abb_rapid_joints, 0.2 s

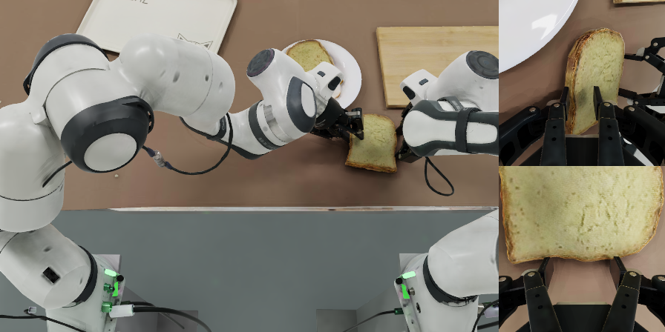R joints 23 -28 -19 -174 2 151 -76, 302 -332 9, 2 17 -98, 99 -16 0, 63. L joints -45 27 -23 -115 -66 165 9, 317 -224 26, -8 -66 -75, -8 -74 66, 31. Camera -211 16 1063, 40 1 -92, 0 -100 -1
T_ROB_R: MoveAbsJ [23.2,-27.6,-19.4,-174.0,1.9,151.2,-75.9], vmax, fine, tool0;
T_ROB_R: g_MoveTo 62.8;
T_ROB_L: MoveAbsJ [-44.7,26.6,-23.2,-114.7,-66.1,165.2,9.3], vmax, fine, tool0;
T_ROB_L: g_MoveTo 30.7;

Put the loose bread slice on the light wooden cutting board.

T_ROB_R: MoveAbsJ [23.0,-28.6,-18.8,-174.1,1.8,150.5,-75.2], vmax, fine, tool0;
T_ROB_R: g_MoveTo 63.2;
T_ROB_L: MoveAbsJ [-44.8,26.2,-23.1,-114.8,-65.6,164.9,8.5], vmax, fine, tool0;
T_ROB_L: g_MoveTo 30.1;
